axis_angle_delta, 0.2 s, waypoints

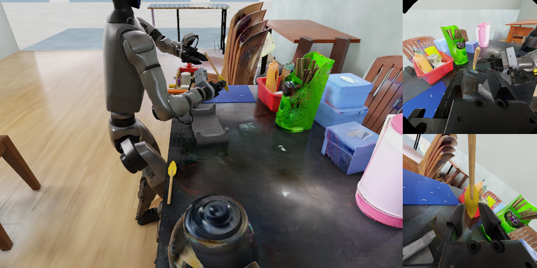R 326 -38 148, 88 48 4, 36 -70 62, 25. L 284 59 220, 46 -87 -17, -89 -45 -9, 37. Camera -124 -886 519, 33 78 -54, 92 -39 0

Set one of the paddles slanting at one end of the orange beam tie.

right position: 0.1 0.0 0.5; rotation: 0.80 -0.59 -0.09 0.9; gripper: 0.0
left position: 0.0 -0.7 0.5; rotation: -0.74 -0.67 -0.07 2.3; gripper: 3.6
